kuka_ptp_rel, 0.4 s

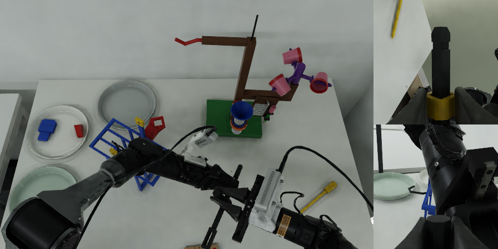R joints 18 69 -16 -57 -58 28, 211 -65 215, 45 88 -12, 89 -44 10, 16. L joints -34 107 -68 -87 60 41, 249 -95 180, -17 -92 -36, -25 -31 92, 19. Camera -12 5 912, 50 0 -87, 0 -100 0

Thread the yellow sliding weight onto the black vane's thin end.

R: GRIP(0.8)
L: PTP_REL {A1 -0.01, A2 0.05, A3 -0.47, A4 0.23, A5 0.03, A6 -0.50}
L: GRIP(5.4)
